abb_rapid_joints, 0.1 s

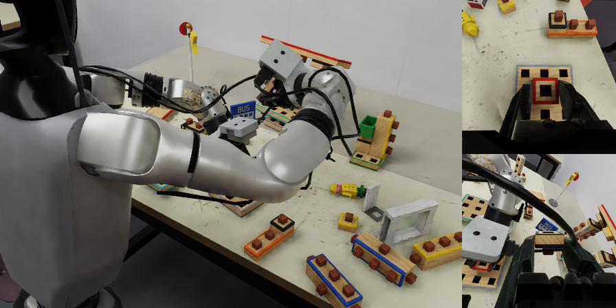R joints -62 -53 23 28 28 -10 74, 367 -102 201, 30 85 -43, 89 -8 46, 31. L joints -80 17 -73 38 -36 19 -50, 294 -103 47, -12 -68 -73, -98 18 0, 31. Camera -253 -467 541, 67 49 -55, 59 -81 0
T_ROB_R: MoveAbsJ [-62.4,-53.1,23.1,28.4,27.7,-10.0,73.8], vmax, fine, tool0;
T_ROB_R: g_MoveTo 30.9;
T_ROB_L: MoveAbsJ [-79.6,17.2,-72.7,38.1,-36.4,19.3,-50.2], vmax, fine, tool0;
T_ROB_L: g_MoveTo 30.7;

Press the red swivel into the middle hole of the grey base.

T_ROB_R: g_MoveTo 0.0;
T_ROB_L: MoveAbsJ [-79.2,16.9,-73.3,38.3,-35.9,18.8,-49.9], vmax, fine, tool0;
T_ROB_L: g_MoveTo 0.0;
